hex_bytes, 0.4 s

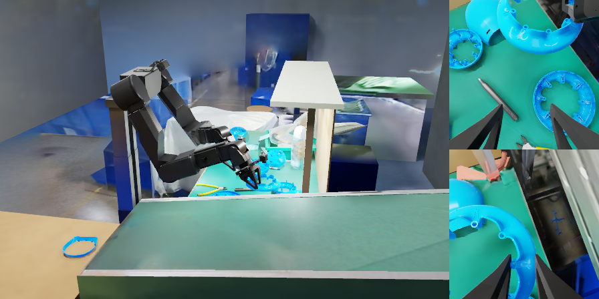R 132 688 1461, 48 83 -29, -51 0 -86, 27. L 59 676 1630, 45 80 -41, -65 -2 -76, 55. Camera 818, 0 34 94, 100 0 0

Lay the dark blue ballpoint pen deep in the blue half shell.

5838B56FC83C7FA7B8FFF7FE5816988167AF75E6FD
